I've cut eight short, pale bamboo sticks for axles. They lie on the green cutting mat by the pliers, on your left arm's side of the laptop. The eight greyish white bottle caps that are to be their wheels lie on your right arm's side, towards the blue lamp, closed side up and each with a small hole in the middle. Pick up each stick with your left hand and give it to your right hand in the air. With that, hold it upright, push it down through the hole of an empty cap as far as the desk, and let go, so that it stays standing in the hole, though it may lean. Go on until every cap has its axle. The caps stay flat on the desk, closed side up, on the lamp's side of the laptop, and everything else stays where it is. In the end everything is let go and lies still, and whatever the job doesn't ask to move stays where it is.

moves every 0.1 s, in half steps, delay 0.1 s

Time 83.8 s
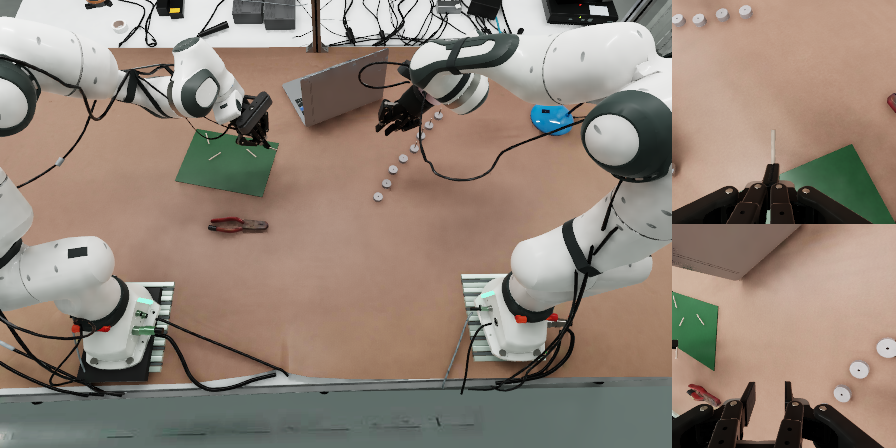C566 R531726420441581497581559501032e610604335 L455743418546588486453511412002e361619353

R407476457504502533500 L595470474475434464498
R403480460503502525500 L594470475477436465498
R397490461503502514500 L593470477479442469498
R392500465505502508500 L591472478482448472498
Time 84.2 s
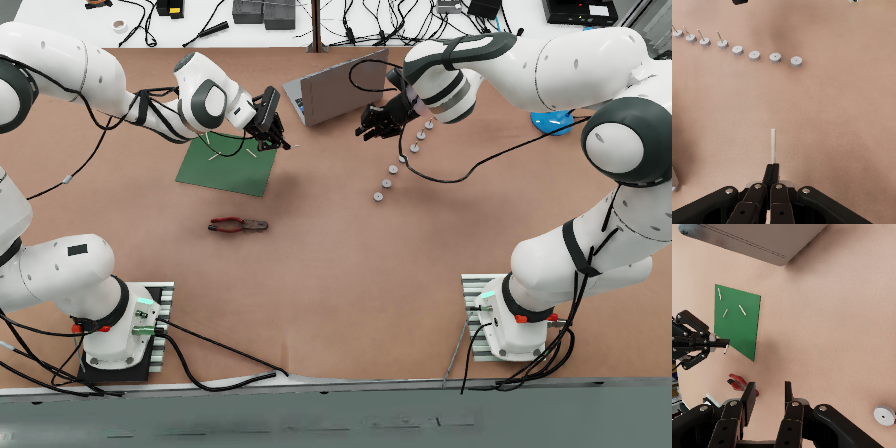C566 R516722412430572496572570501032e608604334 L472739414564577493484505401002e360621356

R399512478505504503500 L582476480488462481498
R403522490502506504500 L576478483494474487498
R424530505500508504500 L559484487497484493498
R443534517497508505500 L548482494500490496498
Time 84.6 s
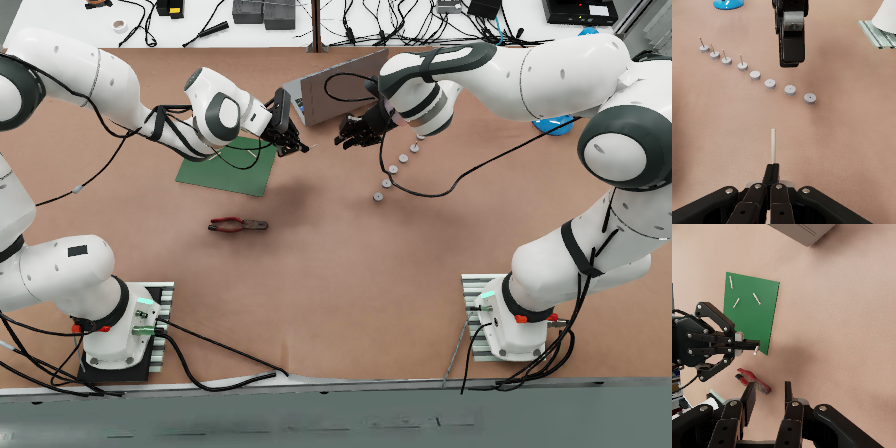C566 R501723405431572497572569505032e605605336 L485736410570571498498499400002e362624359

R462532524497508505500 L531484503502492497498
R474528527498508503500 L518488509501492498498
R480520525500508504500 L505494510503492499498
R484514523501508503500 L500496512503492499498
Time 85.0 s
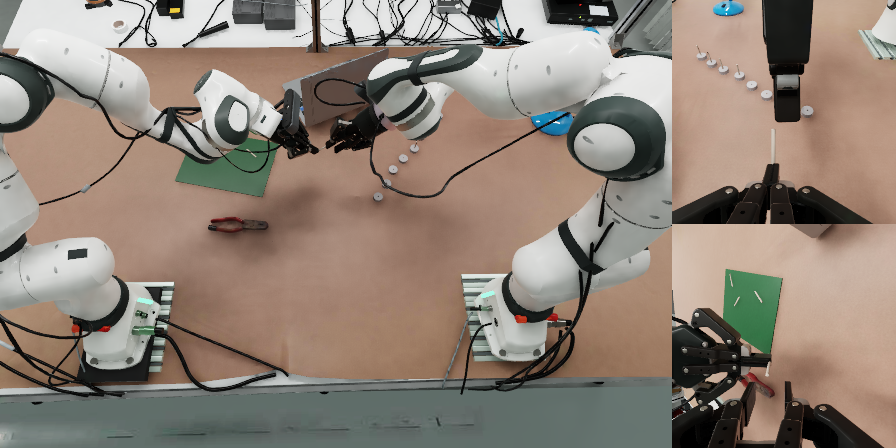C566 R498726406430572496572570503032e603607339 L489734409570571498499498400002e365624359

R486512519501506503500 L498496511503494499498
R489510519502506504500 L498494511503494499498
R489510519501506503500 L499494509503494499498
R489512519501506503500 L500494507503494499498
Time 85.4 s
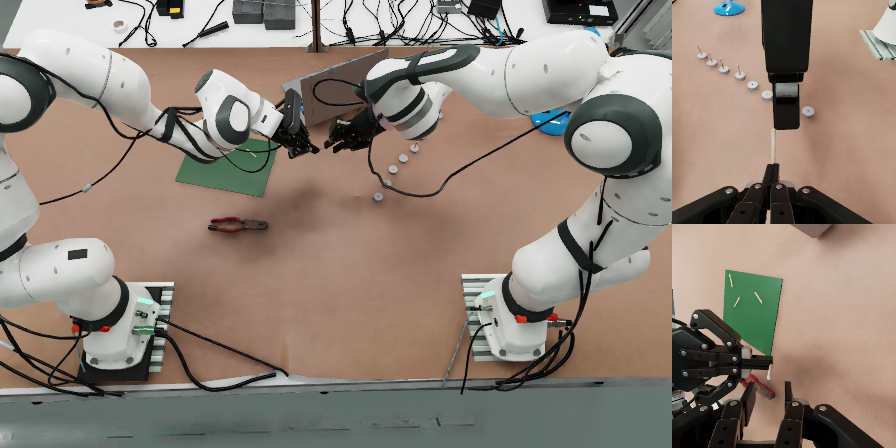C566 R498726406430571496571570503032e603607340 L489734409570571498499499400002e365624359

R489512519501506503500 L500496507503494499498
R489512514501506503500 L500496507503494499498
R490512513501506503500 L499496509503494499498
R490510513 L501494510503494499498
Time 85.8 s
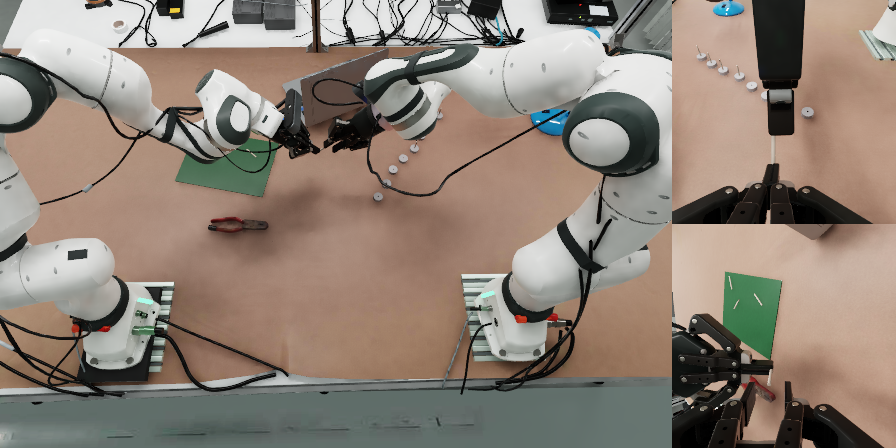C566 R497727407430571498571570501032e603608342 L490734409570571498498499400002e366624359

R492508509 L501494510503494499498
R493506508 L502494508503494499498
R494504506 L500494507503494499498
R495504504 L500494507503494499498
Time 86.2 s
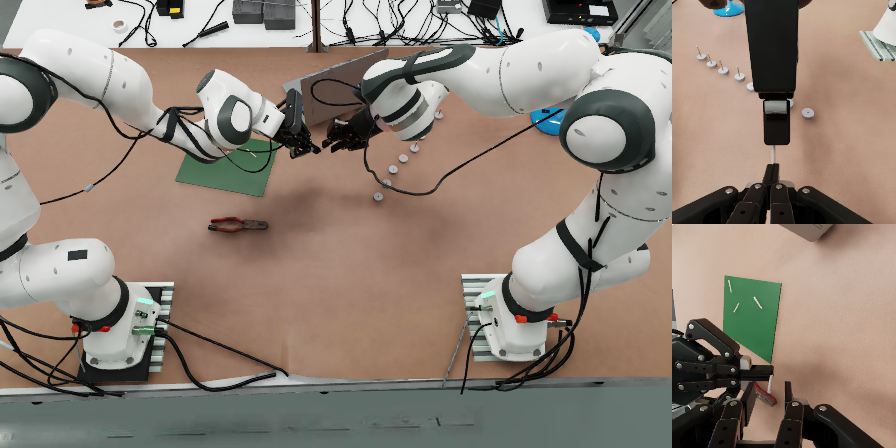C566 R496728408430571498571570500032e602609343 L490734409571571498498499400002e366624359

R496504502 L499494509503494499498
R496504502 L499494509503494499498
R498504503 L499494509503494499498
R498502503 L499496509503494499498
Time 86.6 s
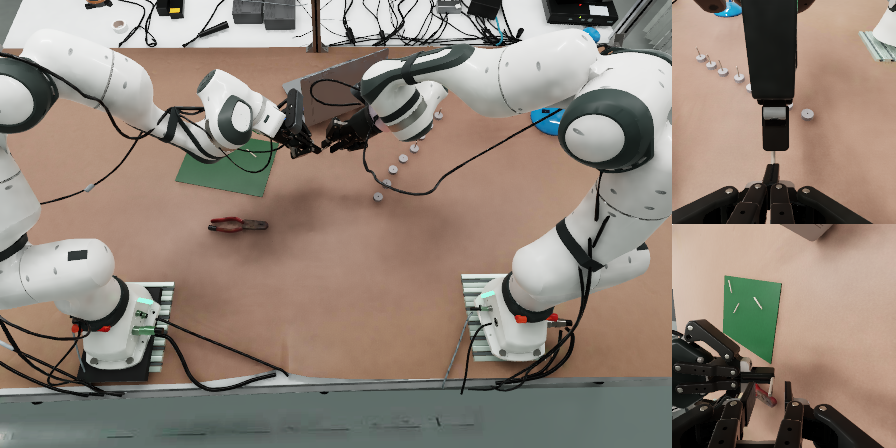C566 R496728407430571498571570500032e602609343 L491734409571571498499498400002e366624359

R498502503 L499496506503494499498
R498502503 L498496503
R498502503
R498502503 L497498498
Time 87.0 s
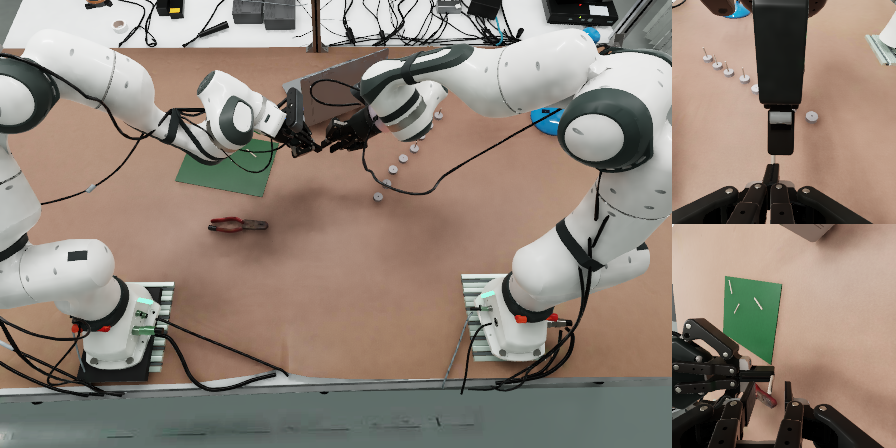C566 R496728408429571499571571501032e602609344 L491733410571570501502499400002e367624359

L497498498
L497498498
L497498498
L497498498
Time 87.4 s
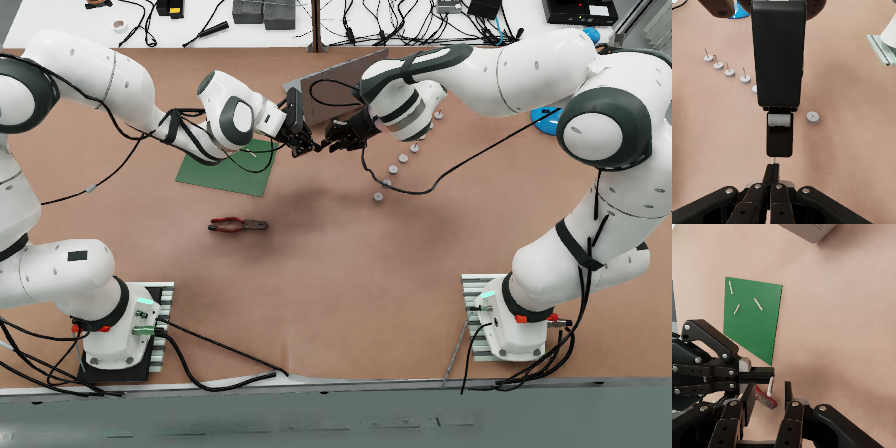C566 R495728408429571499571571501032e602609344 L491733410571570501502499400002e367624359

L497498498
L497498498
L497498498
L497498498
L498500496
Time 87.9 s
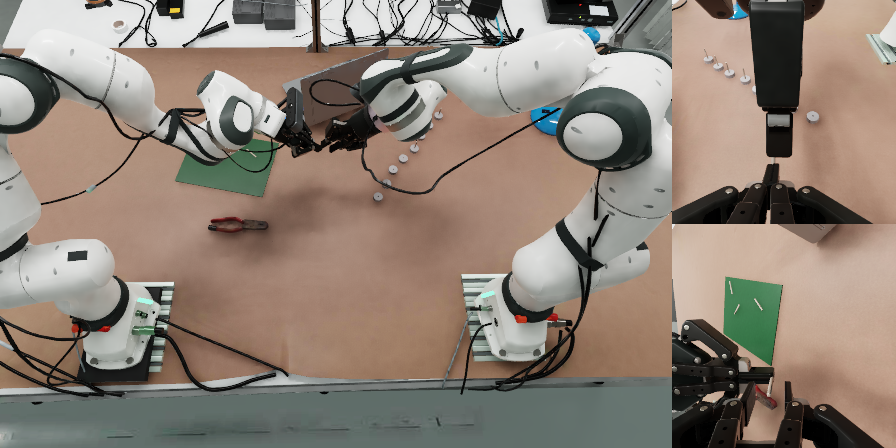C566 R495728408429571499571571501032e602609344 L491733410571570501502500400002e367624359

L498500496
L498502496
hold
hold
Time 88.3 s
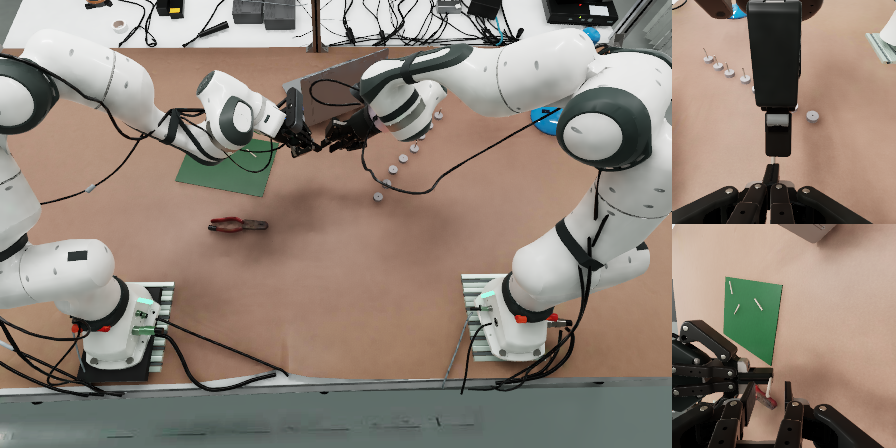C566 R495728408429571499571571501032e602609344 L491733410571571501501500400002e367624358

hold
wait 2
R501500498500500500468
R501500498500500500468
R501500498500500500470
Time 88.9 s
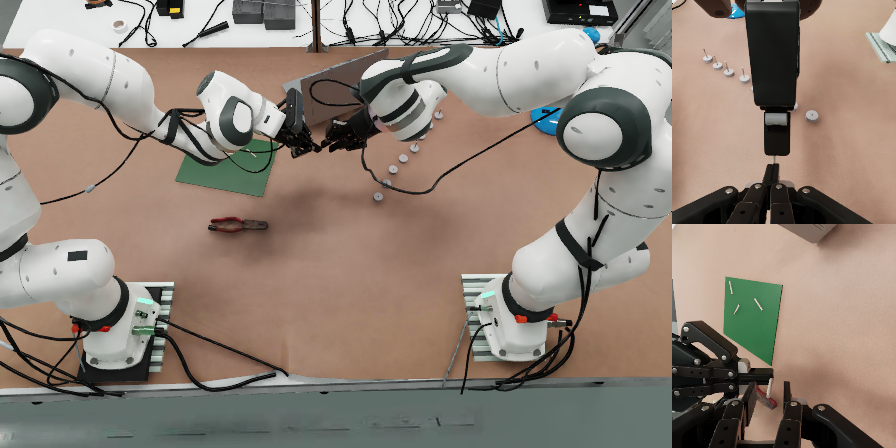C566 R495728408429571499571571501013e602609344 L491733410571571501501500400002e367624358

R501500498500500500486
hold
hold
L500500500500500500519
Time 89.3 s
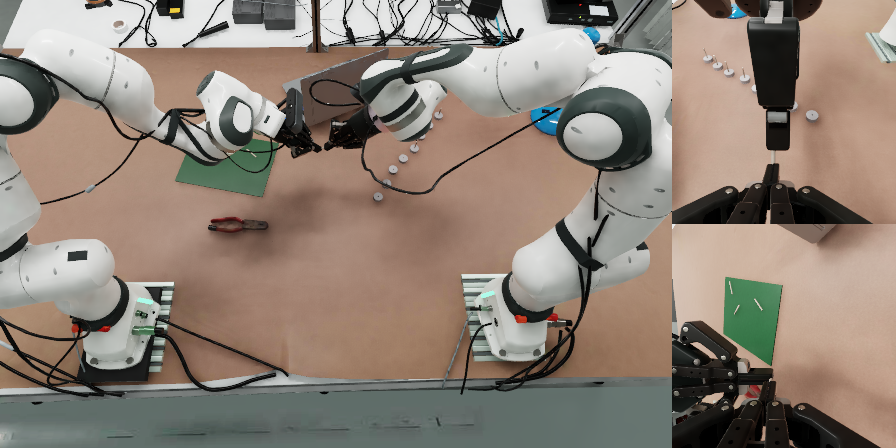C566 R495728408429571499571571501003e602609344 L491733410571571501501500400002e367624358

L500500500500500500519
L500500500500500500519
L500500500500500500505
R513490501 L488488500
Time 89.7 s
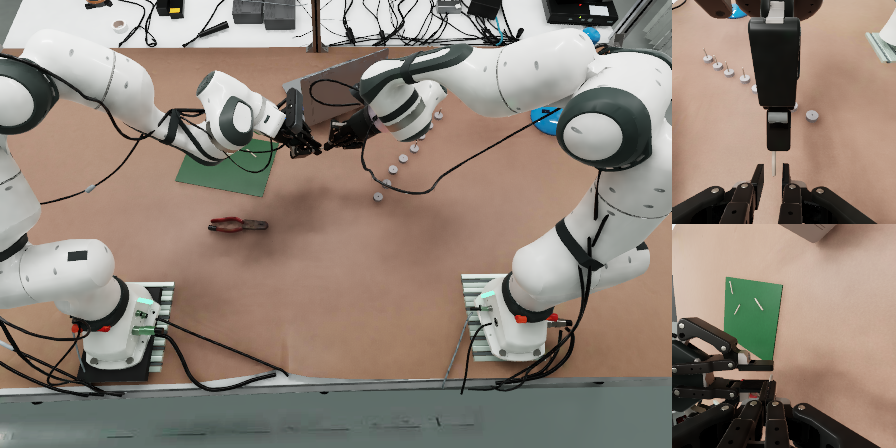C566 R495728408429570499570571501003e602609344 L491733410571571501501500400022e366624358

R525478501 L477478500
R559470508502500489496 L441474504497496505500
R594464515501498479496 L410476506495492511500
R628476517498498464496 L365494510489482526500
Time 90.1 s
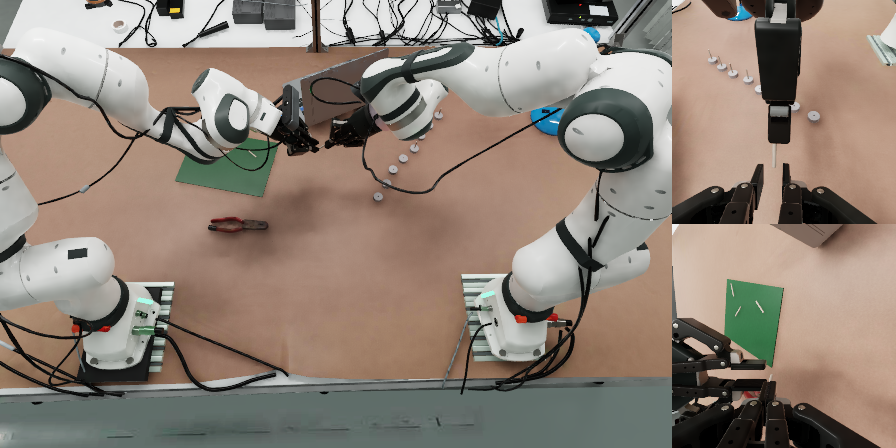C566 R500726411432573500573568503003e603608341 L484731412570571502504499400022e364620353

R647488517497500451496 L335508514486470538500
R654504516498502442496 L316524517479458553500
R652518515496502437496 L310530520479450562500
R648530515497504435496 L312534524479446569500
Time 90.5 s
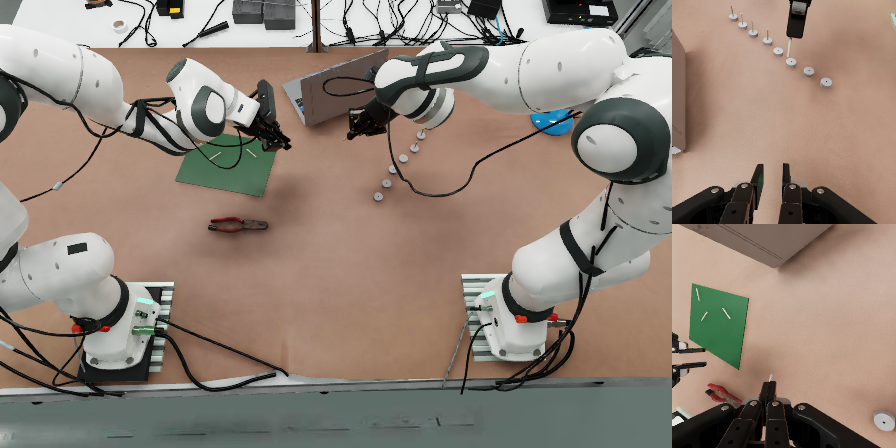C566 R516725416451587500587549504003e606605336 L461735415555584504522491403022e364613343

R646540518497504435496 L320534526481444570500
R641548522498504438496 L327544526481446566500
R635552524497504440496 L332556527479448562500
R625560529497504447496 L336572527479456553500
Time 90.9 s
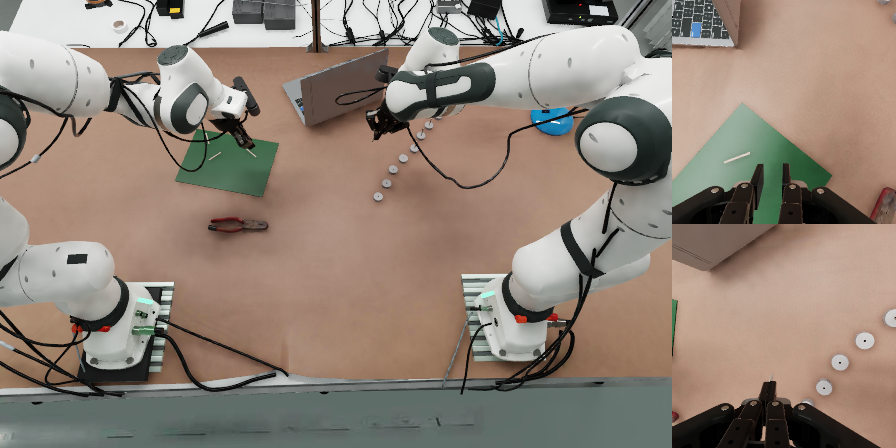C566 R536731419480598500598520504003e607605337 L433741418521598506551494414022e369608335

R616570533499504452496 L339582533481462547500
R602586536498504468496 L362590535487476529500
R595598537498504480496 L382600536492488516500
R576600532498504487496 L413602531495496509500
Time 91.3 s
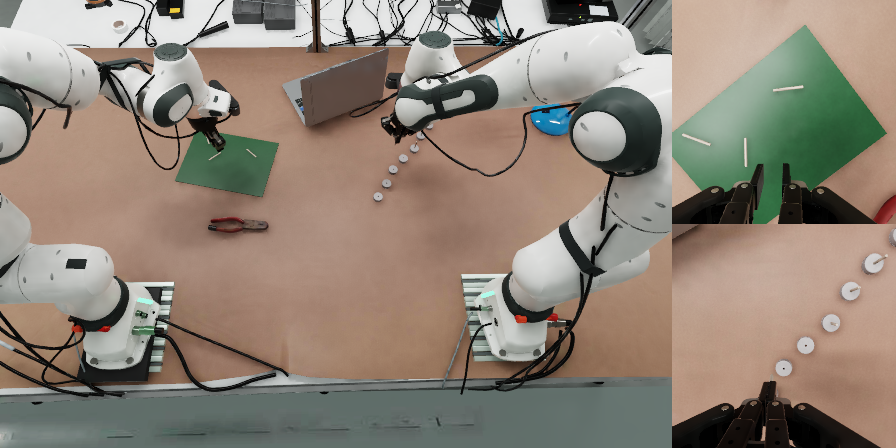C566 R552743423496600500600504503003e607608343 L407752422502600500566499425022e367610339

R562596528501502491496 L436598529
R543580517500502493496 L462584524
R532562510500500493496 L479572520
R524542507501500494496 L491554518
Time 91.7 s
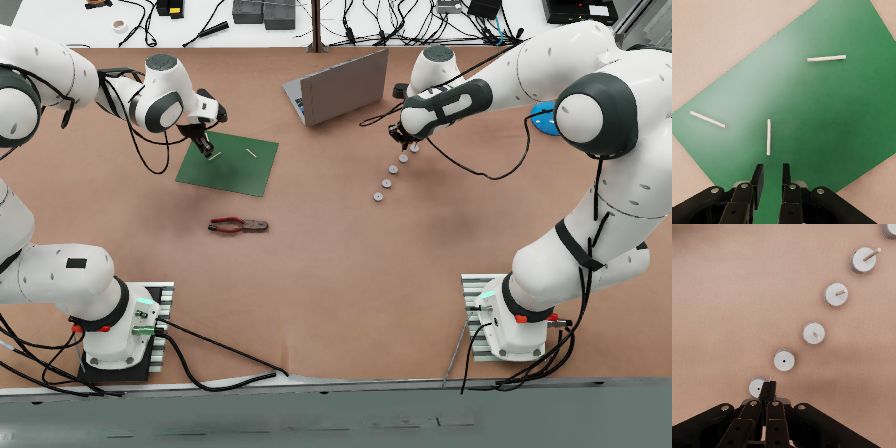C566 R557754425497600499600503502003e607611349 L400761423501600499567499426022e365613345

R521526508501500494496 L499544518
R520516510501500494496 L500534519
R521512508502500492496 L500530519
R520510510502500492496 L501528517
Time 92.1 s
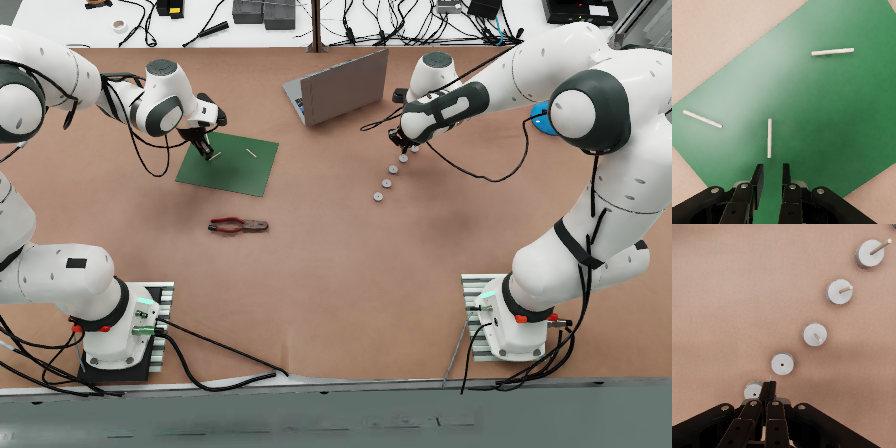C566 R557756425497600499600503502003e607612351 L399763423502600499567498426022e365614347

R520512510501502494496 L501528517
R519512507501502494496 L501530517
R519514507501502494496 L501530517
R519514507501502494496 L502530515
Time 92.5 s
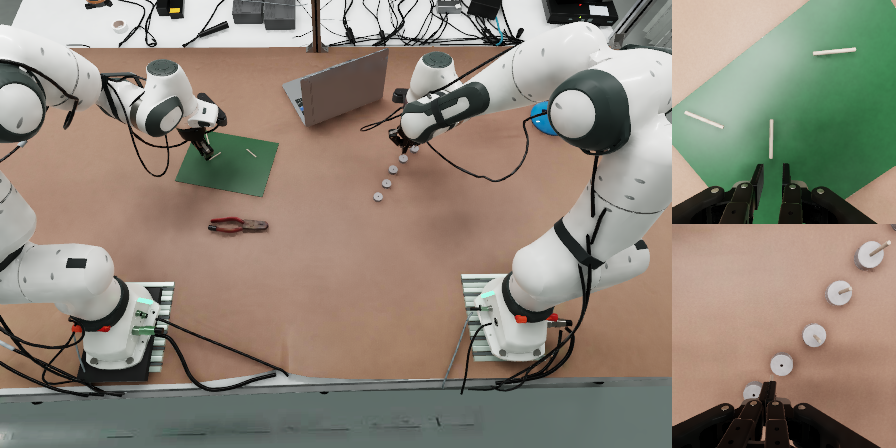C566 R557756425497600499600503503003e607612351 L399764423501600499567499425022e365615348

R519514507501502494496 L503526511
R519514507501502494496 L503522511
R519514507501502494496 L503520511
R516514508501502494496 L503518511
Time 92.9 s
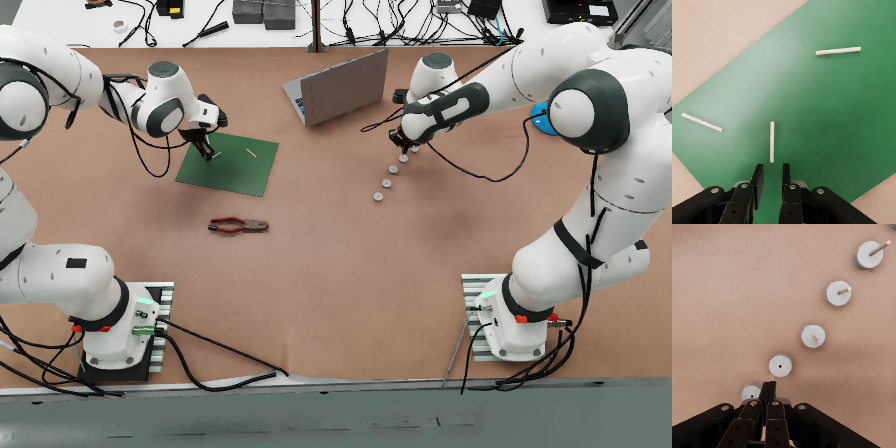C566 R558757425498600499600502503003e607613352 L399765424501600499567498425022e365616349

R509510505 L503520511
R502508504 L504520509
R500504504 L505520508
R498502503 L503518507
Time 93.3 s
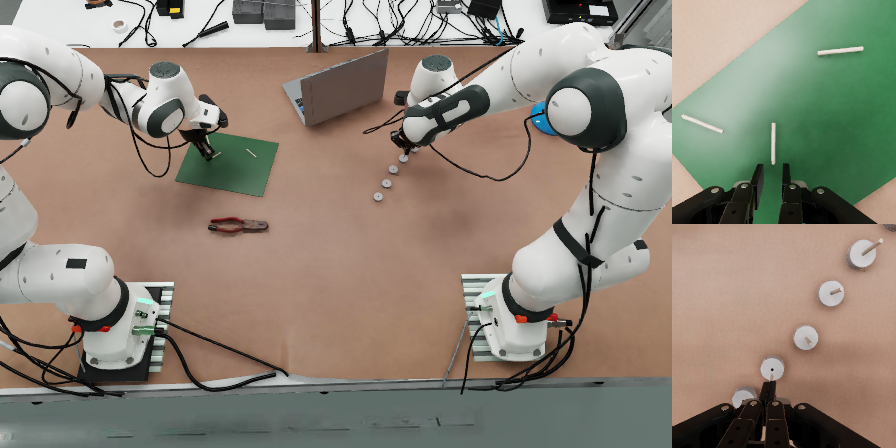C566 R559759426500600499600500502003e607613353 L399766424501600499566499425022e365616350

R500502504 L501514505
R498502503 L500514507
R498502503 L500512507
R498502503 L501512505
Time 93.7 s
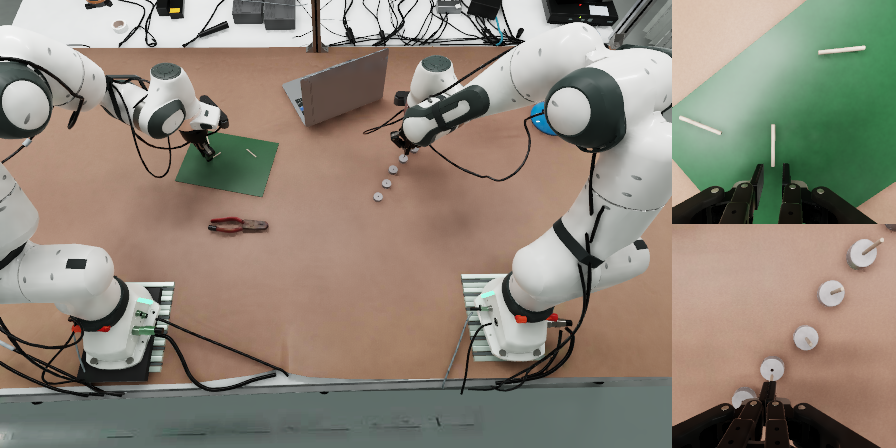C566 R559759426500600499600500502003e607613353 L399767424501600500566499425022e365617351

R498502503 L502510504
R500502504 L502510504
L502508504
L502508504
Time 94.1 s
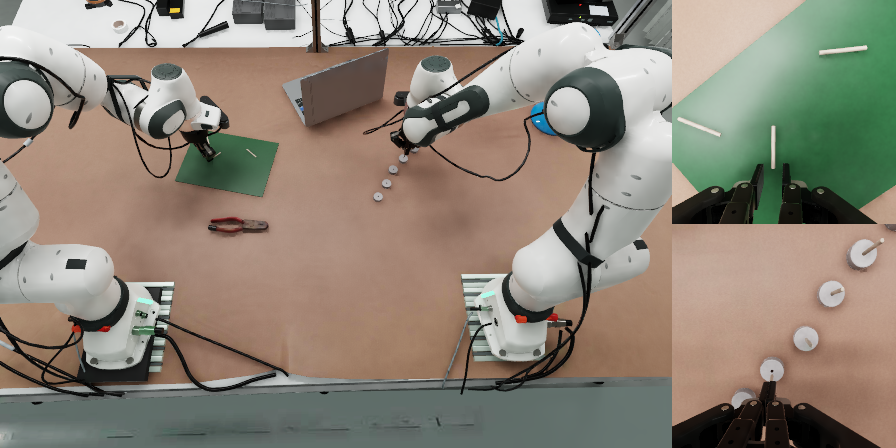C566 R560759426500600500600500502003e606614353 L399768425500600500566499425022e365617351

L501506503
L501506503
hold
hold
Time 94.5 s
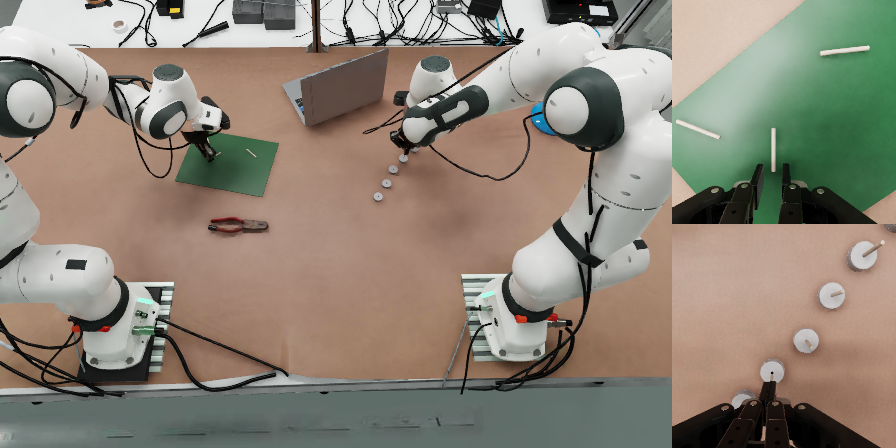C566 R559760426500600500600500502003e606614354 L400769425500600500566500425022e365618352

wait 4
R498500499 L499502497
R498502499 L499504497
L499506497
R500504500 L499506497
R500504500 L499506497
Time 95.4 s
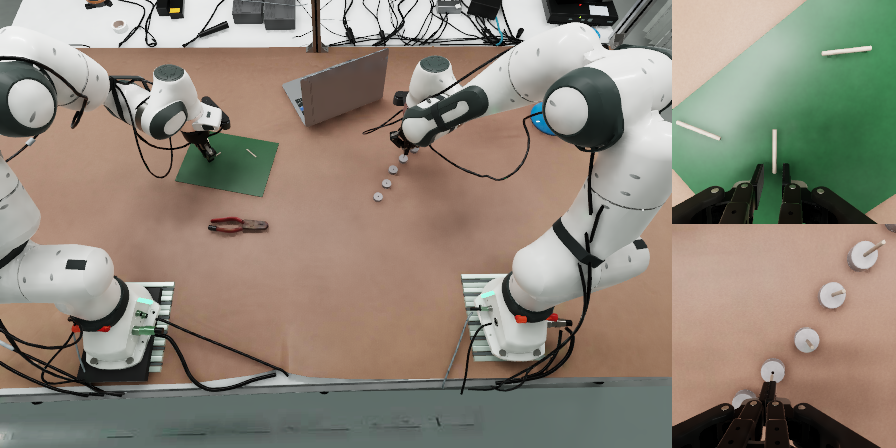C566 R559760426500600500600500502003e606614354 L399769425500600500566500425022e365618352

R500504500 L499506497
R500506500 L499506497
R499506502 L501506498
R499506502 L501506498
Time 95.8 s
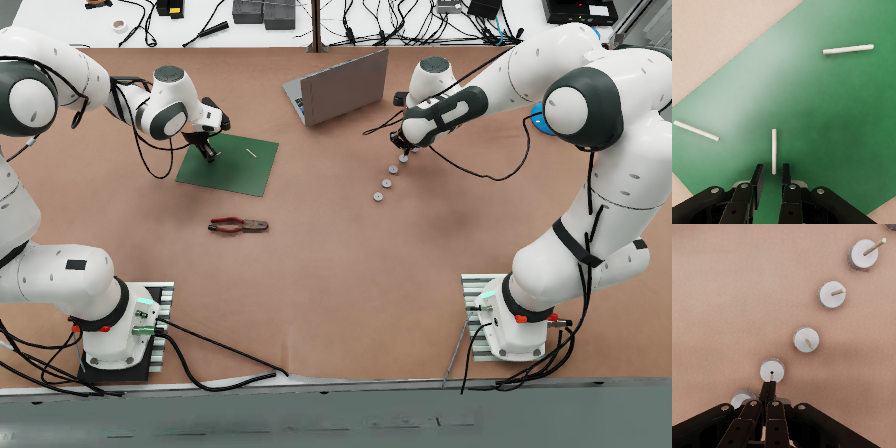C566 R559760426500600499600500502003e606614354 L399770425500600500566500425022e365619353

R499504502 L501504498
R497504501 L500504500
R497504501
R496504502 L500504500
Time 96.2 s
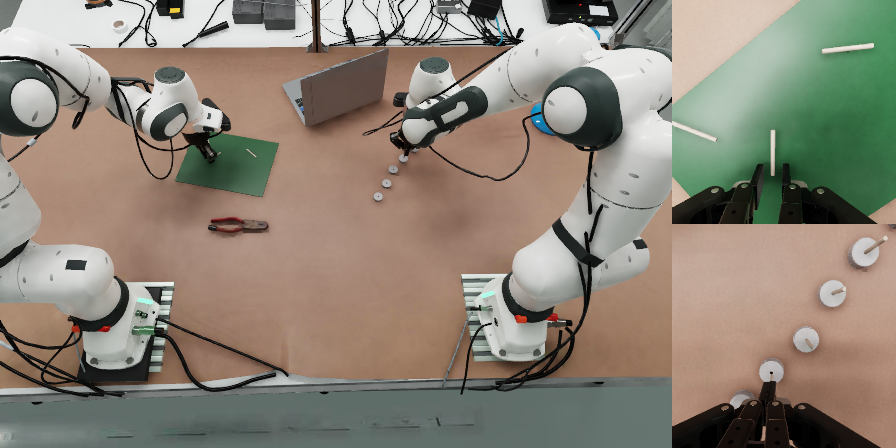C566 R559761426500600499600500502003e606614354 L399770425500600500566500425022e366619353

R499504502
R499504502
R499504502
R499504502
R499504502
R500504500
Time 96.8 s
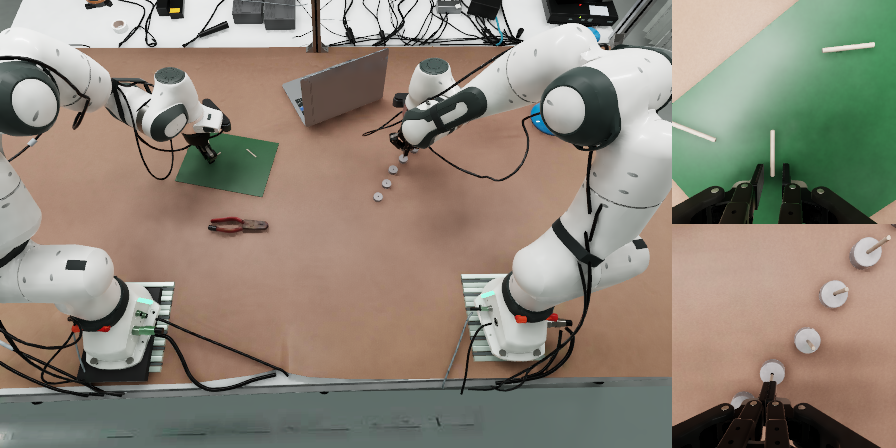C566 R559761426500600500600500502003e606615355 L400771425500600500566500425022e366619353

R500504500
hold
R500506500
R500508500
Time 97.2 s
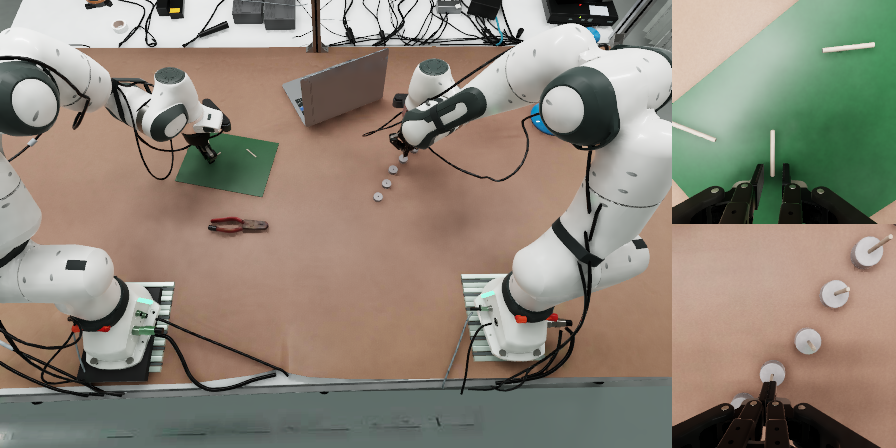C566 R559762426500600500600500502003e606615355 L400771425500600500566500425022e366619353

R500512500
R500512500
R500512500
R500510500
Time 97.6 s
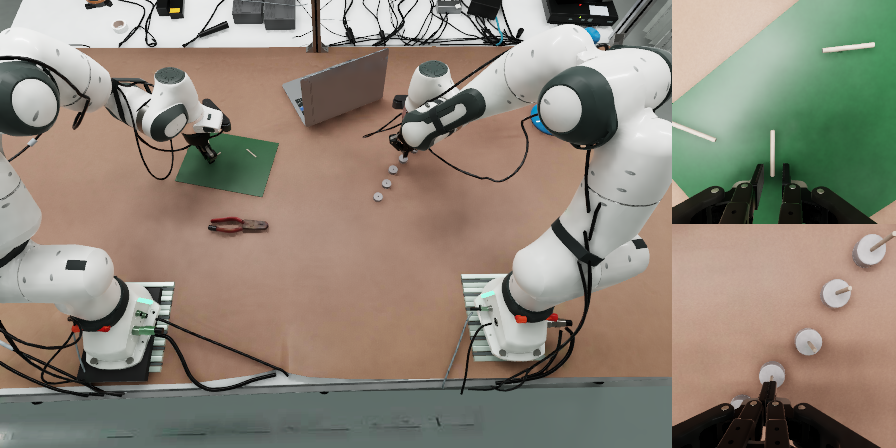C566 R559764426500600500600500502003e605616356 L400771425500600500566500425022e366619353

R500508500
R500506500
R500504500
R500504500
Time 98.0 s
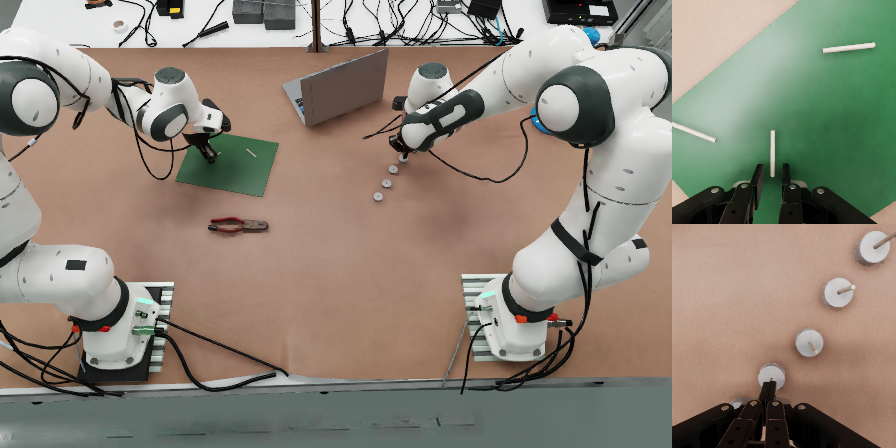C566 R559765426500600500600500502003e605616357 L400771425500600500566500425022e366619353

hold
R500504500
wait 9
R500500500
R500498500 L498498499
R500498500500500500528 L498498499500500500479
R500498500500500500528 L498498499500500500479
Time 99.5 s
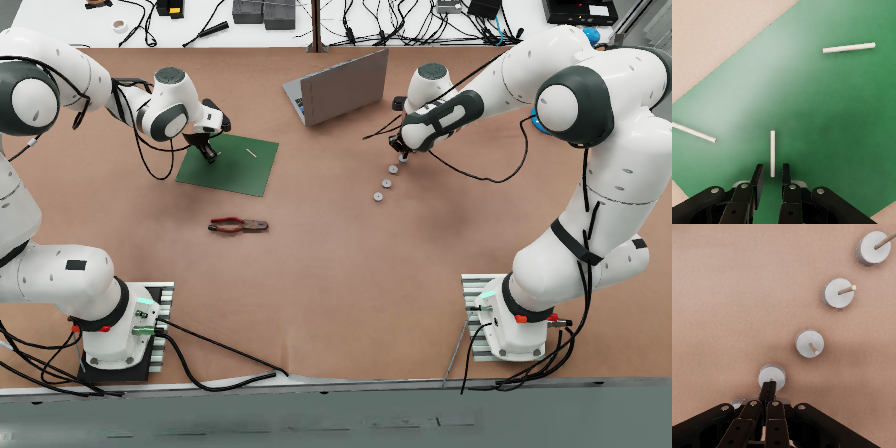C566 R559765426500600500600500502003e605617357 L400771425500600500566500425020e366619353

R500498500500500500528 L498498499500500500481
R500496500500500500515
R499490502
R499488502
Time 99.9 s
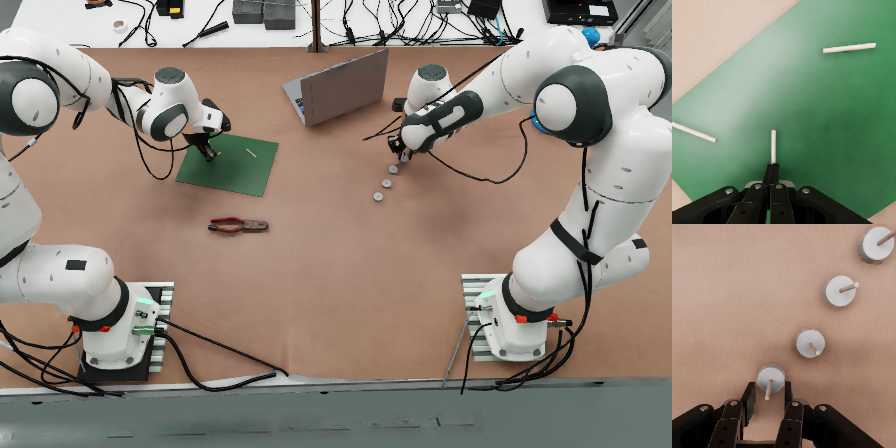C566 R559766426500600500600500502031e605617357 L400771425500600500566500425002e366619353

R500488500
R501490498
R503492495
R503492495
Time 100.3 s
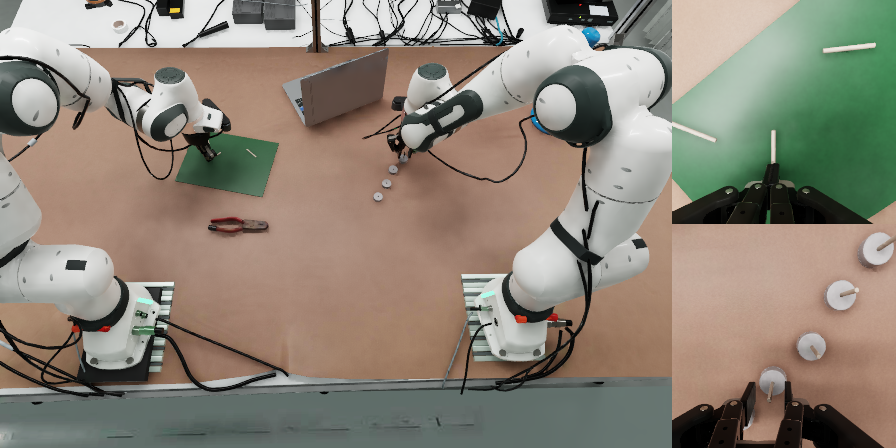C566 R559765427500600500600500502031e605617357 L400771425500600500566500425002e366619353

R503492495
R503494495
R504478493 L498482499
R504466493 L498466499
R500432493 L518438497
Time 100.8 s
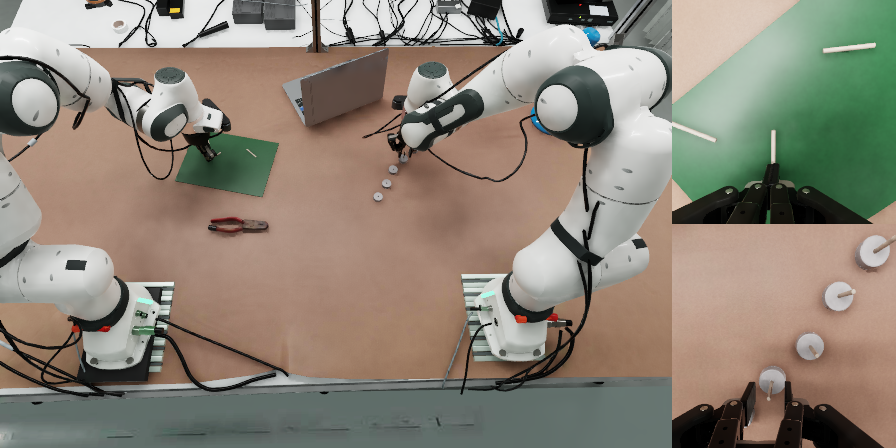C566 R559764427501600500600499502031e605615355 L400771425500600500566500425002e366618352

R496406491 L536410491
R474384482499500518500 L581394479503510488498
R455372475498500534500 L619386469506520475498
R435380465498498553500 L644398459510534464498
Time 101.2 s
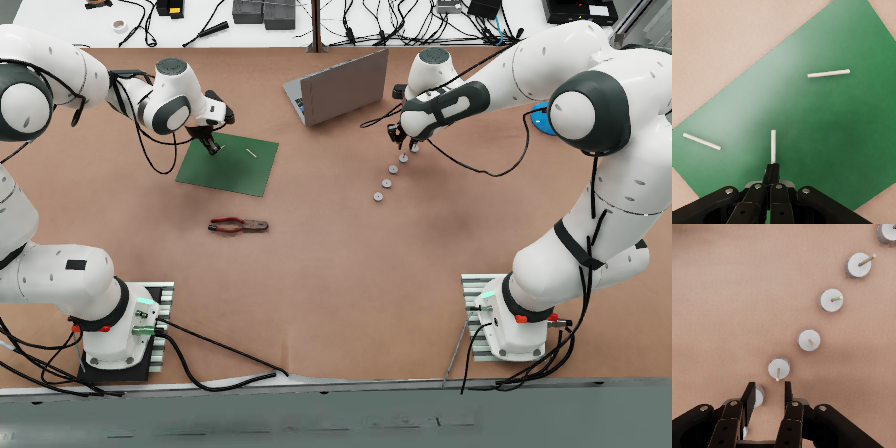C566 R552746426491600500600509501031e608609346 L414757426508600503562498421002e367614346

R430394457499498560500 L647414451513542456498
R420412454500498566500 L647430454519548449498
R413426454501500568500 L645442457522552445498
R402438457503500568500 L646450460524554445498
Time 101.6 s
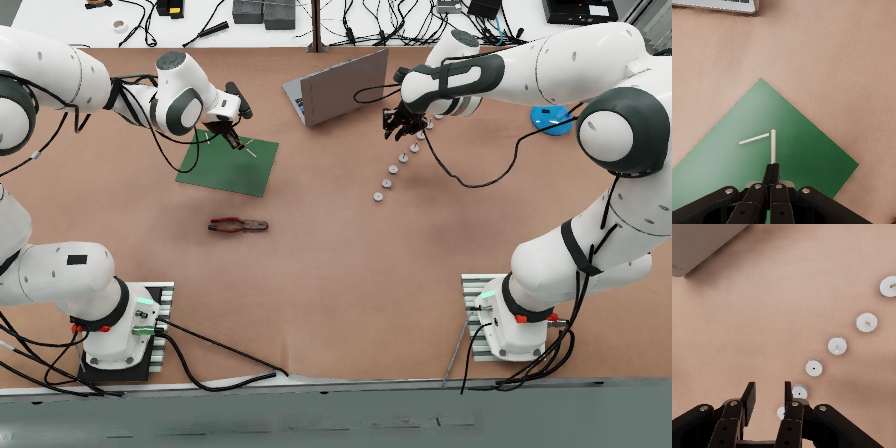C566 R537731419457590498590543501031e609604336 L439745419535594507540492409002e365611342

R398446459503500565500 L651454463524552445498
R392458462502500555500 L663460470523550444498
R388464465501502548500 L674464475519548441498
R385478470502502532500 L671468480513538447498
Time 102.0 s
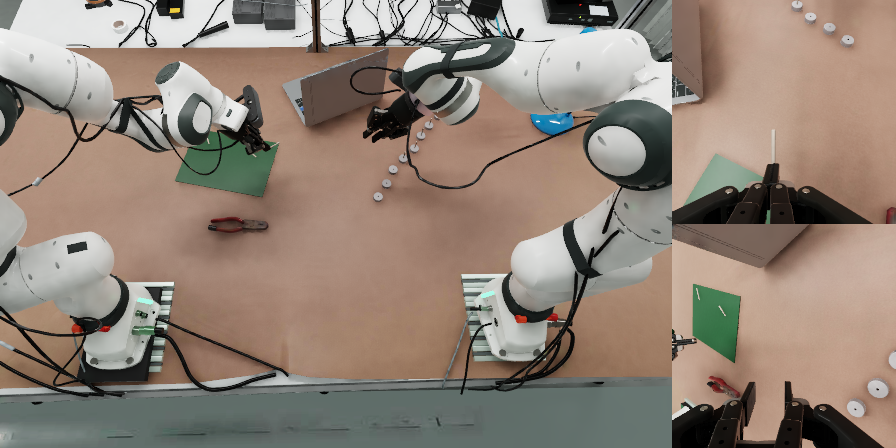C566 R521724413435576497576565501031e609603333 L458740413554584506515497401002e361614346

R378490473501502517500 L667466487508532451498
R387508485502502508500 L644470494506520464498
R393522498501504505500 L623472498503512476498
R418532511500508504500 L594478499501506487498
